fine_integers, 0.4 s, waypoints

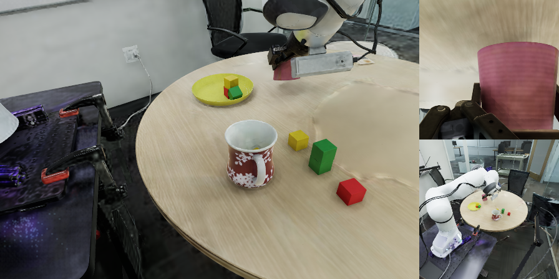R 715 131 70, 9 67 -74, -99 16 3, 68. Camera 306 -496 375, 20 77 -61, 95 -31 -9
71484,13116,6964,-16165,19236,6640,6813

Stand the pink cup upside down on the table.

72549,13318,6096,-13807,17583,7713,2830
